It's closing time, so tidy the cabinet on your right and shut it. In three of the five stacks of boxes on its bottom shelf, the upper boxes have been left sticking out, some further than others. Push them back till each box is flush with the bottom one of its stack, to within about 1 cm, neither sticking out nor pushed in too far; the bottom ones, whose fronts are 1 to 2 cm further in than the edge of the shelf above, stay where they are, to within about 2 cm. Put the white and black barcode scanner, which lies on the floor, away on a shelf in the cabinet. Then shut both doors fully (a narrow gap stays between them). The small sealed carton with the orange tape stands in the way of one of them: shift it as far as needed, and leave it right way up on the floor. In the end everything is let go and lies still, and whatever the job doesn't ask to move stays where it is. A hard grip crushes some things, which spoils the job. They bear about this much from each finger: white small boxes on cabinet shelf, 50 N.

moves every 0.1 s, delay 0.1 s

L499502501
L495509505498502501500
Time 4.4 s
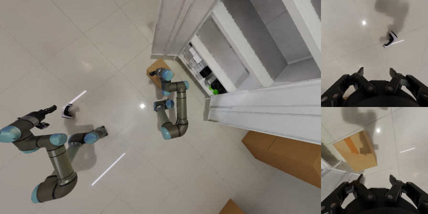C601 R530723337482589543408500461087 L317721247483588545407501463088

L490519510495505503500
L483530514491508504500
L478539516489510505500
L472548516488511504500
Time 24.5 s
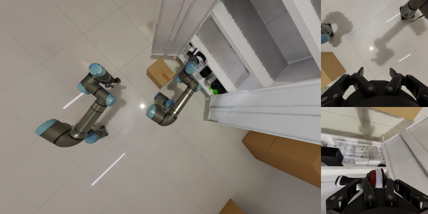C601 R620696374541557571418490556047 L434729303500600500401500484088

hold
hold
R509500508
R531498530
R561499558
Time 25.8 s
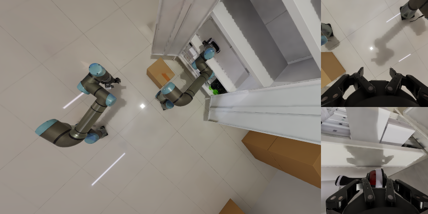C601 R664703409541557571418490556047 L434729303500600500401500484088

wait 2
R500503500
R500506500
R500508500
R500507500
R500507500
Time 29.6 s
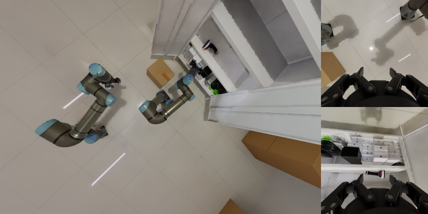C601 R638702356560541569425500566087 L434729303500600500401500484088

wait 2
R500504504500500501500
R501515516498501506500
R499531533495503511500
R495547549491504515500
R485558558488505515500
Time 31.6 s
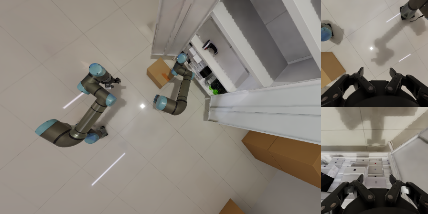C601 R625737390553570549432500573079 L434729303500600500401500484088

R511499510500500500460
R513499511500500500460
R513499511501500500460
R510500509501500500464
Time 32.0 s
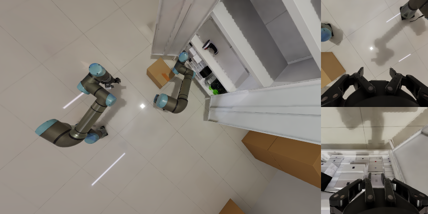C601 R628736394553570549432500573028 L434729303500600500401500484088

R510499509500500500479
R510499510500500500492
R512498511
R512499511
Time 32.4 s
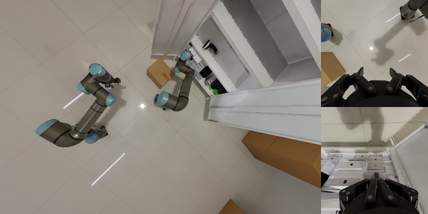C601 R632736397553569549432500574000 L434729303500600500401500484088

R513498511
R513498511
R512498511
R512498511
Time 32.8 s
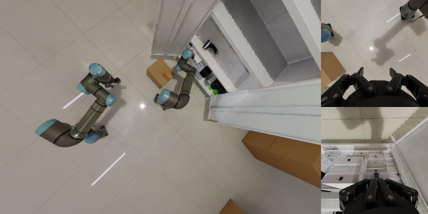C601 R636735401553569549432500574000 L434729303500600500401500484088

R512499511
R513498511
R509499508
R506499505
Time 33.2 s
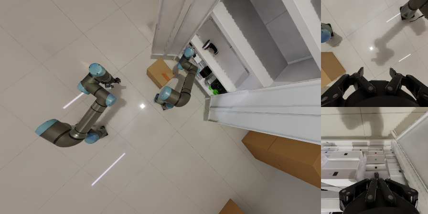C601 R641735405553569549432500574000 L434729303500600500401500484088

R498502498
R493504493
R488505489
R488504489
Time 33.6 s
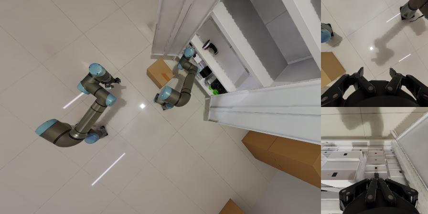C601 R640736404553570549432500574000 L434729303500600500401500484088

R488504489
R490504491
R492507492501500499500
R494510493502500497500
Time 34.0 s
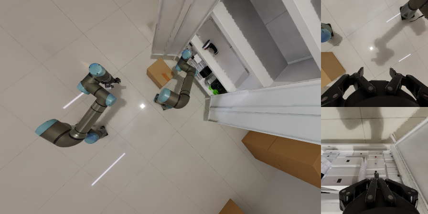C601 R636737401553569549432500574000 L434729303500600500401500484088

R494513492502500497500
R494512492503499497500
R494512492503499497500
R494513492503500497500
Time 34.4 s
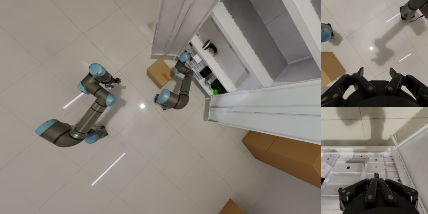C601 R634742398555566551432500573000 L434729303500600500401500484088

R494513493502500497500
R494514492502500497500
R496509495
R498510496502500498500
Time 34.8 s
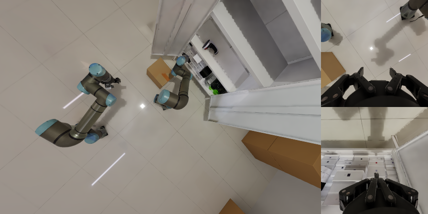C601 R632746396557562553432500573000 L434729303500600500401500484088

R499512496502500498500
R499517494503500497500
R499516494503500497500
R499516495503500497500
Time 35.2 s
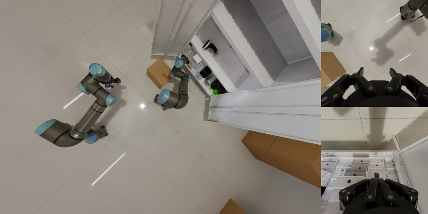C601 R631750394559559555432500573000 L434729303500600500401500484088

R499516495502500497500
R499516494502500497500
R499516494502500497500
R499510496
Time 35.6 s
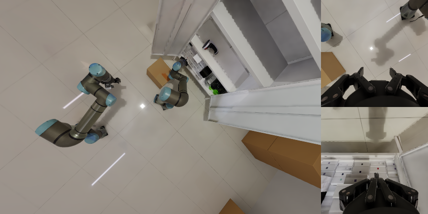C601 R631756392561554557432500573000 L434729303500600500401500484088

R504508495501500498500
R509506493502500498500
R512509491502500497500
R512508492502500498500
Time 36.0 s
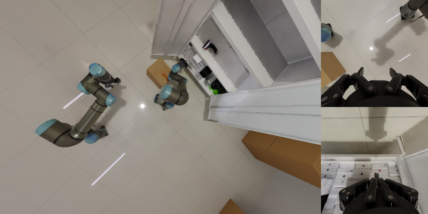C601 R633759390563551558432500573000 L434729303500600500401500484088

R512508492502500498500
R512508491502500498500
R511509491502500497500
R512506491
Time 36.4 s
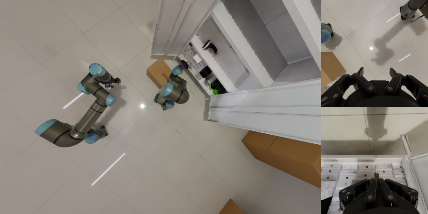C601 R637761387565548560432500574000 L434729303500600500401500484088

R513504492
R514502491
R514501491
R514501491501499499500
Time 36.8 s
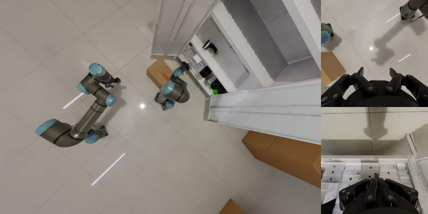C601 R642763384565547560432500574000 L434729303500600500401500484088

R514501491
R514501491
R510501494
R509499501
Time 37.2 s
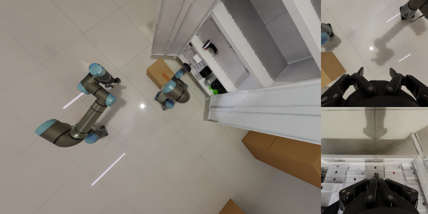C601 R647763381565546561432500573000 L434729303500600500401500484088

R509498507
R513498511
R512498511
R512499511
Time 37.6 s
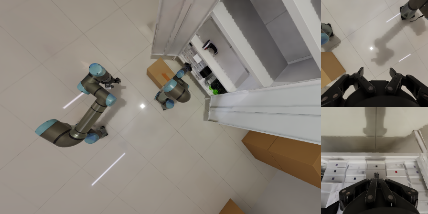C601 R651763383565545561432500573000 L434729303500600500401500484088

R512498511
R513498511
R513498511
R509499508
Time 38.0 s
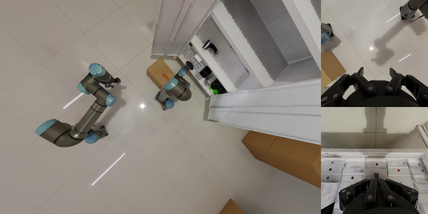C601 R655762387565546561432500573000 L434729303500600500401500484088

R505499505
R499502499
R496505496
R492504492498500501500
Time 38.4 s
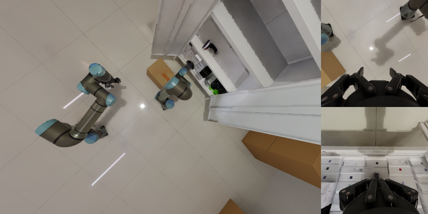C601 R656762389565546561432500573000 L434729303500600500401500484088

R489500490497500503500
R488496489496500505500
R488495489496500505500
R488496490496500505500
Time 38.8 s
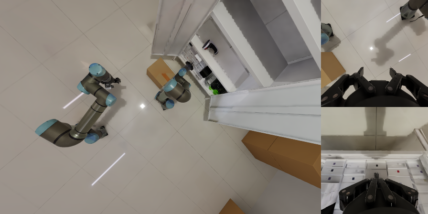C601 R653762385563550559432500573000 L434729303500600500401500484088

R489493490494500506500
R490491491493500507500
R491487492493500508500
R491489492493500508500
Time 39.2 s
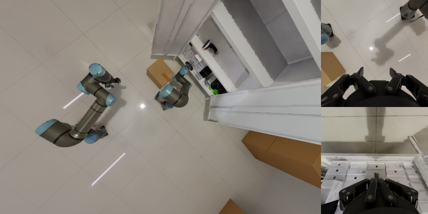C601 R649760382559560554432500573000 L434729303500600500401500484088

R493487494492500509500
R495485495490500510500
R497487497492500509500
R503492502496500505500
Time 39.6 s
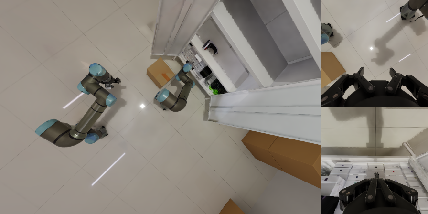C601 R647756380551572547432501573000 L434729303500600500401500484088

R508496508
R512497511
R512496511
R509498508
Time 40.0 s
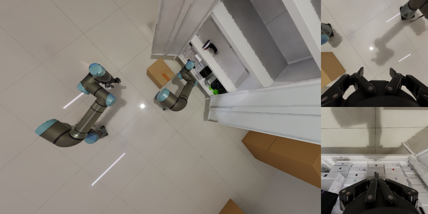C601 R649754382549574545432500573000 L434729303500600500401500484088

R509498508
R510498509
R513497511
R512497511
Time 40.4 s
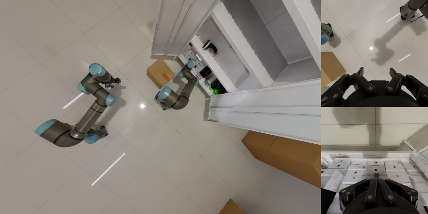C601 R653753385549574545432500573000 L434729303500600500401500484088

R509498508
R506499505
R504499503
R500501496
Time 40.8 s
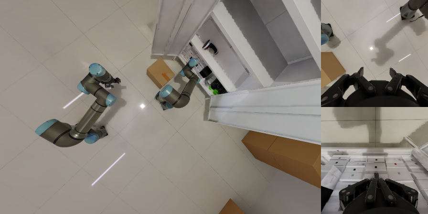C601 R656752388549574545432500573000 L434729303500600500401500484088

R495503490501500499500
R492504486
R492503486502500498500
R493503486
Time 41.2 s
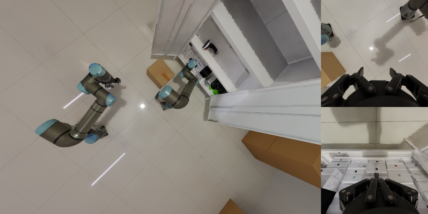C601 R654753385550574546432500573000 L434729303500600500401500484088

R492504486
R492504487501500499500
R497503486
R502503485502500498500
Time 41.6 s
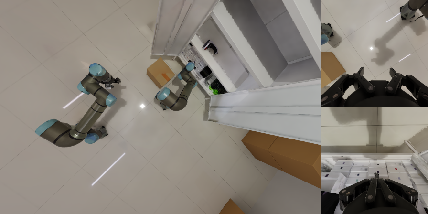C601 R651754380551572547432500573000 L434729303500600500401500484088

R505503484502500498500
R504503484502500497500
R504503484502500498500
R505503485502500498500
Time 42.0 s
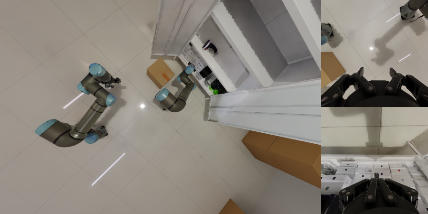C601 R653756375553570549432500574000 L434729303500600500401500484088

R505503484502500498500
R505503485502500498500
R506503485502499498500
R508503487502499498500
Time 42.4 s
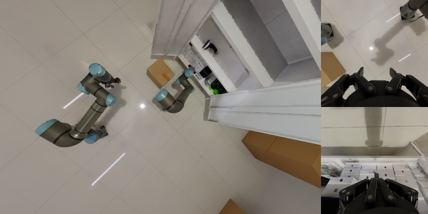C601 R655757369554567550432500574000 L434729303500600500401500484088

R510503487502500497500
R510504488502500497500
R510504487503500497500
R510504487503500498500
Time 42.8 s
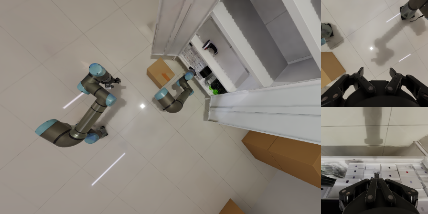C601 R658758364556564552432500573000 L434729303500600500401500484088

R510503487503500498500
R508502491
R508502491501500498500
R510502491501500498500
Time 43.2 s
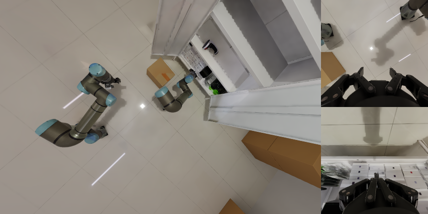C601 R662759360558561554432500573000 L434729303500600500401500484088

R512503489502500497500
R512503490502500497500
R512504489502500498500
R512504489502500498500
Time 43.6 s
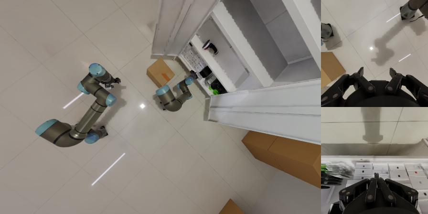C601 R666760357560558555432500573000 L434729303500600500401500484088

R513504489502500498500
R508502493
R509502493501500499500
R509502492502499498500
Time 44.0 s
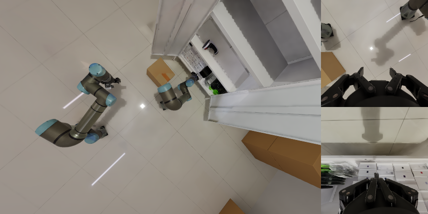C601 R670761354561555556432500574000 L434729303500600500401500484088

R512502489502500498500
R512502489502500498500
R512502489502500498500
R513503489502500498500
